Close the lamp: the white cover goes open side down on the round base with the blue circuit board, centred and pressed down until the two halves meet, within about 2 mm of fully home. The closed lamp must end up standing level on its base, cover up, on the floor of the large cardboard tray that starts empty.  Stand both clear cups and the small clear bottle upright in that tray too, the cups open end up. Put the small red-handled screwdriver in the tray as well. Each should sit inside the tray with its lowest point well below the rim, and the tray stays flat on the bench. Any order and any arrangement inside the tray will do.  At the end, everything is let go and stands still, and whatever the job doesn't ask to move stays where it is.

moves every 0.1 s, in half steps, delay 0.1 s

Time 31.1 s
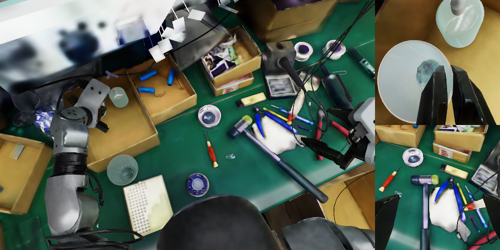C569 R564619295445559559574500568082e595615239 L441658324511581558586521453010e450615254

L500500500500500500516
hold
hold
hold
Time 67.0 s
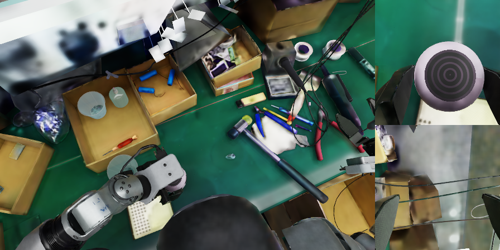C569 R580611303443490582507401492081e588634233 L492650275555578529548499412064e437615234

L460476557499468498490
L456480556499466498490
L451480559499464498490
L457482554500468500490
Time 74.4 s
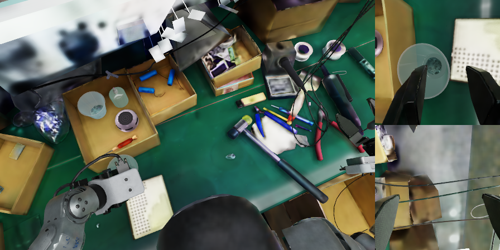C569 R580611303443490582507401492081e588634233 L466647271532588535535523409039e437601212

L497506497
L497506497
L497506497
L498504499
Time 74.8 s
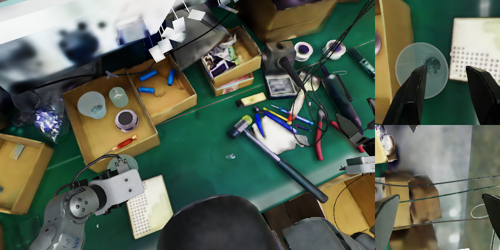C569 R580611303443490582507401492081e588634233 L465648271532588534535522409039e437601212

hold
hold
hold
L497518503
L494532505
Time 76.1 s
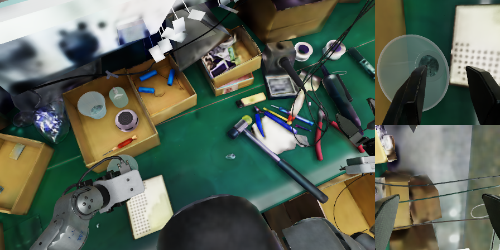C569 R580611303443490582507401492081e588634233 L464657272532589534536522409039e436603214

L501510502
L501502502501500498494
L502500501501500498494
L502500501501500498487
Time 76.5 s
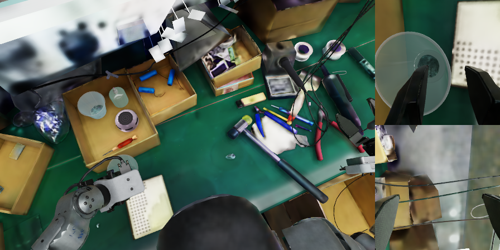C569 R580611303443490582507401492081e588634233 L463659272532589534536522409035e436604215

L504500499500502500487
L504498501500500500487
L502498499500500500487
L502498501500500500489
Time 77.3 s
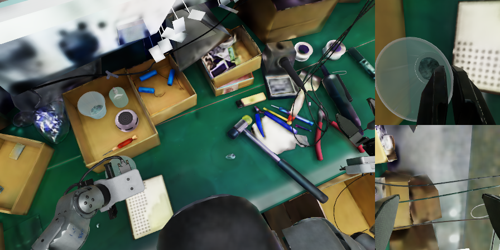C569 R580611303443490582507401492081e588634233 L463659273531589534536522409005e436604215

hold
L500500500501500498504
hold
hold
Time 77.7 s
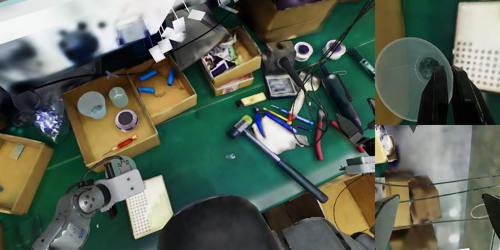C569 R580611303443490582507401492081e588634233 L464659273532588534536522409005e436604215

hold
hold
hold
hold
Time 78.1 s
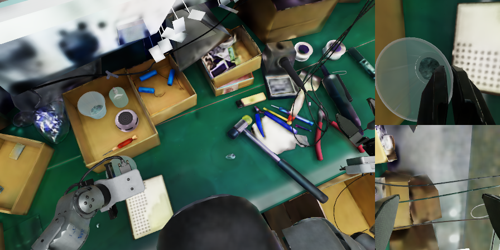C569 R580611303443490582507401492081e588634233 L464659273532588534536522409005e436604215

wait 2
L507472490
L515444477500496500500
L521410492500490500500
L524396509498484499500
L507410540496472499500
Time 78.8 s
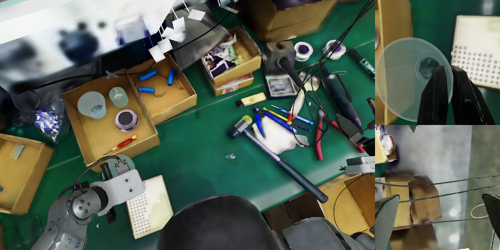C569 R580611303443490582507401492081e588634233 L466647272530588537539524411005e437601214

L484434554494460498500
L462468564494450498500
L453486565498448501500
L448502568499450502500
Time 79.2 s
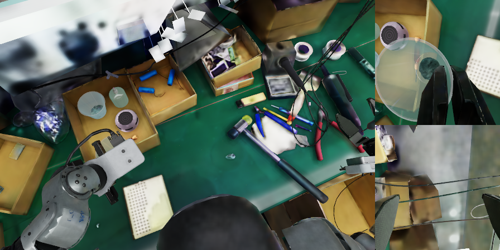C569 R580611303443490582507401492081e588634233 L465637282523588541557522421005e437601227

L451506573501454502500
L463506554501466502500
L460518551499466502500
L459528555501464502500
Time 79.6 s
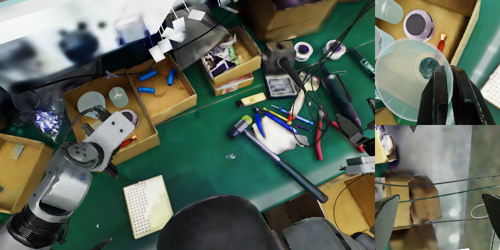C569 R580611303443490582507401492081e588634233 L458639292513589544574521436005e439603237

L467522547501470502500
L464524545503468503500e514504529
L465524548505466504500e516504530
L480524538502474501500
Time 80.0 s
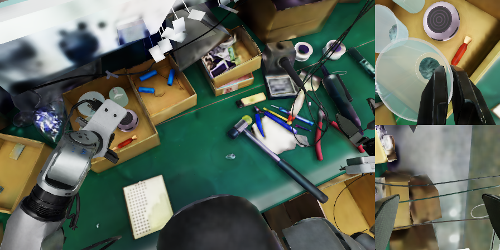C569 R580611303443490582507401492081e588634233 L452645300503589545585522452005e441606242

L488528526502478501500
L487530515501482502500
L494528515502484501500
L495512515504488501500
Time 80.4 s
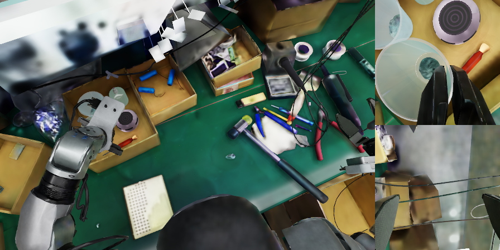C569 R580611303443490582507401492081e588634233 L450652304496590544591521464005e443609246

L500508513504494501500e501494502
L502508509e499490498
L503510505
L503512505
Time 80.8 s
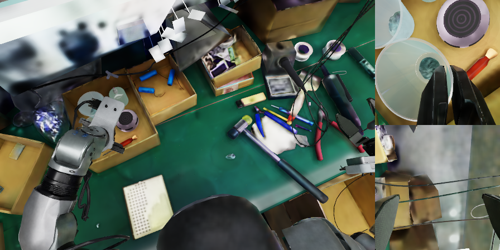C569 R580611303443490582507401492081e588634233 L449655305494589545592522468005e443610247

L503510505
L503510505
L503506505
L505500506
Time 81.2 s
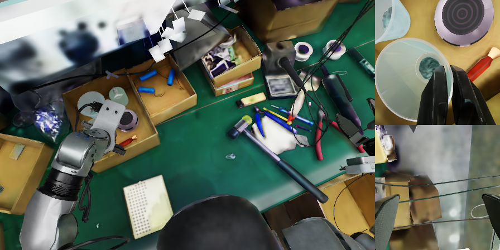C569 R580611303443490582507401492081e588634233 L449658305494590544593521469005e443611246

L507494506
L507494506
L507494506
L505494506
L505496506
L503496503
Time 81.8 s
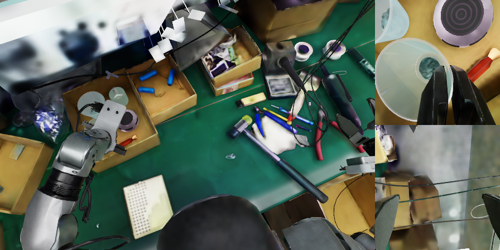C569 R580611303443490582507401492081e588634233 L449659305494589545592522468005e443612246

L501496502
hold
hold
hold
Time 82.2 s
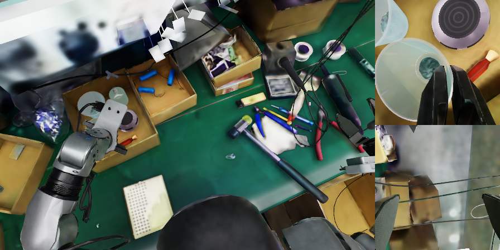C569 R580611303443490582507401492081e588634233 L450658305495589545592522468005e443612246

hold
L498500499500500500526
L498500499500500500526
L500500500500500500517
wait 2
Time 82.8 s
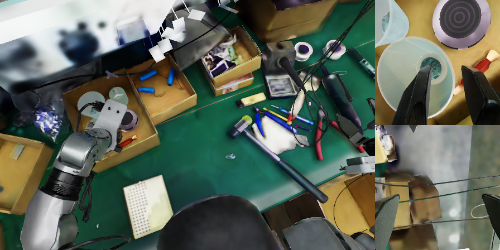C569 R580611303443490582507401492081e588634233 L449658305494589545592522468030e443611246

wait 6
L509466497
L516430494
L509416497514500494500
L495424496528500490500
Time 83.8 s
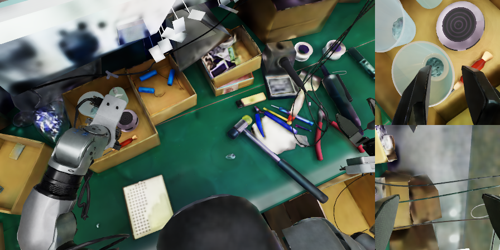C569 R580611303443490582507401492081e588634233 L450650305494588547592524468030e443608246

L478420498540500491500
L482408505548504493500
L493436504533504495500e484484456
L505470506516504496500
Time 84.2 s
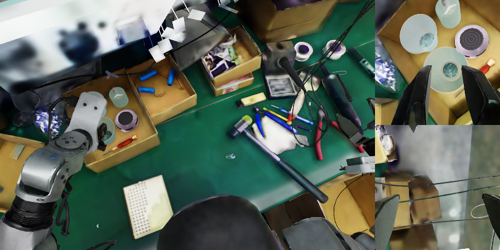C569 R580611303443490582507401492081e588634233 L445636305495576565593527475030e438605237

L510496503
L504506501
L504504501
hold
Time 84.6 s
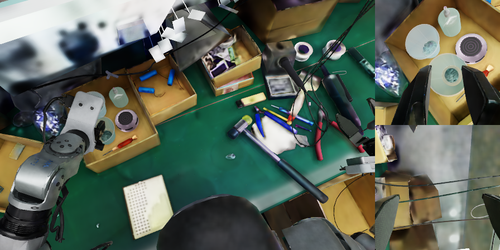C569 R580611303443490582507401492081e588634233 L446634305497573568593527475030e438604235

hold
hold
hold
hold
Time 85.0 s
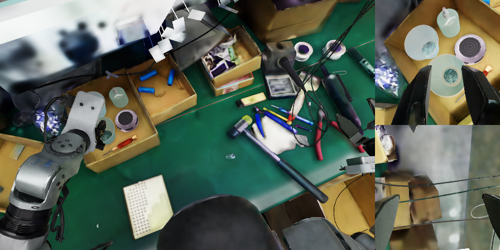C569 R580611303443490582507401492081e588634233 L447634305497573568593527475030e438604235

hold
hold
hold
hold
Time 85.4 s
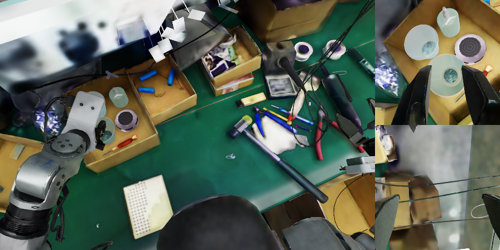C569 R580611303443490582507401492081e588634233 L446634305497573568593527475030e438604235

hold
hold
hold
hold
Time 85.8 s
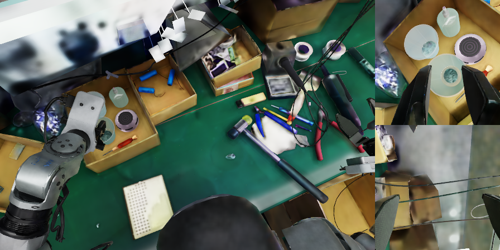C569 R580611303443490582507401492081e588634233 L446634305497573568593527475030e438604235

hold
hold
hold
hold
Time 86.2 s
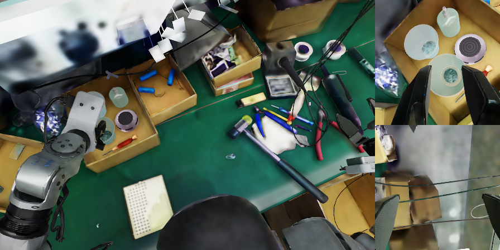C569 R580611303443490582507401492081e588634233 L446634305497573568593527475030e438604235

done
